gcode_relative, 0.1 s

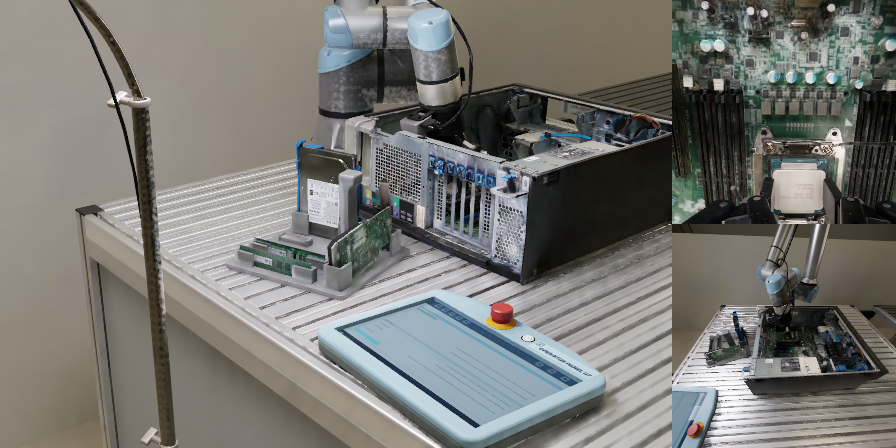R 332 -19 42, 0 26 -97, -100 -1 0, 42. Camera 1391 -1158 567, -72 59 -37, 63 78 0

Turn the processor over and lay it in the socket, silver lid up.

G91 G1 X0.3 Y0.1 Z0.1 A0.0 B0.0 C0.0 S32.6
